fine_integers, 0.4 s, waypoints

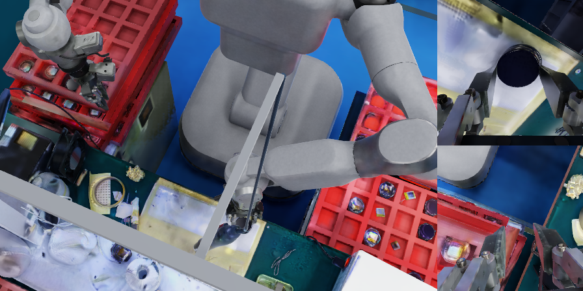R 301 -324 154, 0 25 -97, 86 49 13, 31. L 427 129 22, 11 6 -99, -47 88 0, 43. Camera 736 191 1313, -35 -15 -92, -40 92 0
30086,-32396,15447,-14946,-26027,-3351,3129,42727,12889,2183,-7376,29299,410,4346

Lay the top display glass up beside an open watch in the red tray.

30073,-32384,15435,-14948,-26025,-3348,3156,42496,12685,4582,-7376,29303,424,3732
